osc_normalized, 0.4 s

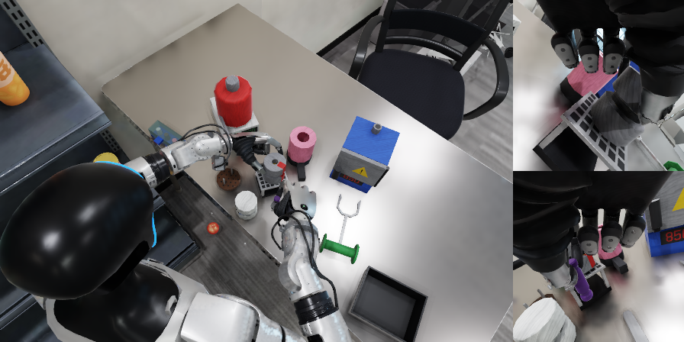R 275 -150 102, 11 71 -70, -99 16 1, 11, tips 15 -91 134, 14 -116 132, 15 -88 86, 26 -92 78, 38 -100 70. L 362 -112 96, -45 -76 -46, 86 -51 -1, 48, tips 1 74 132, 2 140 132, 11 95 81, 26 99 78, 41 102 69. Camera 1 -184 781, 43 13 -89, 28 -96 0

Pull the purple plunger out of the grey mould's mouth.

[-0.069, -0.018, -0.146, -0.011, -0.002, -0.007, 1.00, 0.000, 0.000, 0.000, 0.000, 0.000, 0.000, 0.000, 0.000, 0.000, 0.000, 0.000, 0.000, 0.000, 0.000, 0.000, 0.000, 0.000, 0.000, 0.000, 0.000, 0.000, 0.23, 0.000, 0.000, 0.000, 0.000, 0.000, 0.000, 0.000, 0.000, 0.000, 0.000, 0.000, 0.000, 0.000, 0.000, 0.000]
